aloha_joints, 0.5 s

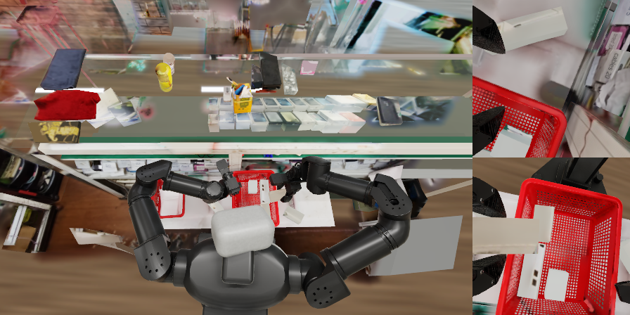R joints -128 -54 144 -124 -45 28 48, 333 -204 180, -17 22 -96, 96 25 -11, 51. L joints -86 33 -111 -125 158 -36 77, 352 61 128, 15 8 -99, 44 -90 0, 75. Camera 51 7 1280, 40 2 -92, 6 -100 0
[-1.495, 0.579, -1.942, -2.190, 2.751, -0.628, 1.339, 0.81, -2.236, -0.942, 2.510, -2.162, -0.779, 0.486, 0.835, 0.55]

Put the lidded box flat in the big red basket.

[-1.502, 0.704, -1.995, -2.283, 2.780, -0.724, 1.284, 0.82, -2.101, -0.820, 2.316, -2.268, -1.035, 0.710, 0.627, 0.10]
